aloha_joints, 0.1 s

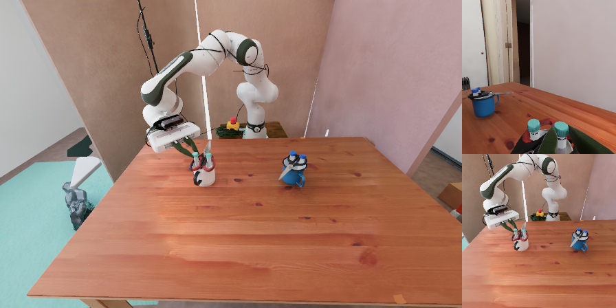R joints -26 26 -31 -107 86 85 -87, 562 -314 131, 72 65 -24, 67 -74 0, 20. Camera 1112 -184 490, -83 1 -55, 3 100 -4
[-0.454, 0.449, -0.540, -1.869, 1.504, 1.486, -1.517, 0.24]

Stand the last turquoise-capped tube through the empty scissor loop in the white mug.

[-0.457, 0.462, -0.536, -1.863, 1.507, 1.486, -1.526, 0.00]
